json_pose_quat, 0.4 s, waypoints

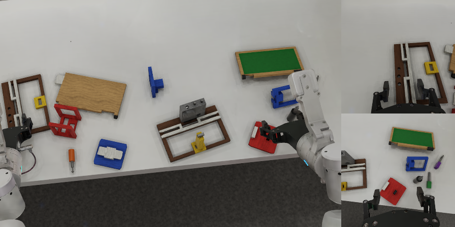R 533 -186 135, 66 8 -74, 17 -98 5, 69. L 638 404 37, 81 13 -57, 16 -99 0, 53. Camera 193 89 1060, 38 -5 -92, -12 -99 0
{"right": {"position": [0.533, -0.186, 0.135], "rotation": [0.009, -0.930, -0.087, -0.357], "gripper": 0.069}, "left": {"position": [0.638, 0.404, 0.037], "rotation": [0.037, -0.882, -0.068, -0.464], "gripper": 0.053}}

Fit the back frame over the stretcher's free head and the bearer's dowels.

{"right": {"rotation": [0.009, -0.930, -0.088, -0.358]}, "left": {"position": [0.665, 0.404, 0.017], "rotation": [0.034, -0.882, -0.064, -0.465]}}
